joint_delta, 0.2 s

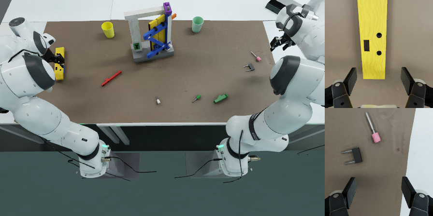R joints -22 -2 -7 -119 3 121 -33, 505 -655 184, 10 1 -100, 8 -100 0, 69. L joints -23 -1 45 -131 0 132 16, 461 642 84, 1 1 -100, 17 -99 -1, 75. Camera -226 3 1034, 40 0 -92, -1 -100 0

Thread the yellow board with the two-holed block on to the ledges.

R500500500500500500500501 L504530507531468485531501
